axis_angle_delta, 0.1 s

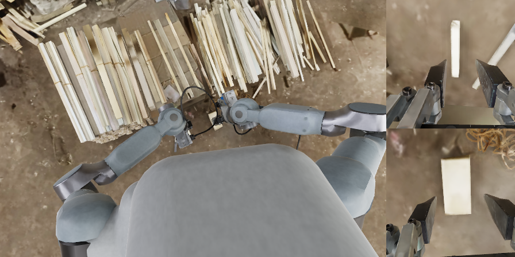R 299 -122 58, 11 19 -97, 27 -95 -16, 57. L 271 35 55, 4 -13 -99, -28 95 -14, 32. Camera 96 22 1206, 15 -2 -99, -13 -99 0

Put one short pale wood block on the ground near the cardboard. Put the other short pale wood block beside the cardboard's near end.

right position: 1.1 -3.9 5.7; rotation: -0.02 -1.00 -0.05 0.7; gripper: 5.6
left position: -0.4 0.3 7.1; rotation: -0.76 -0.65 -0.04 1.2; gripper: 3.2
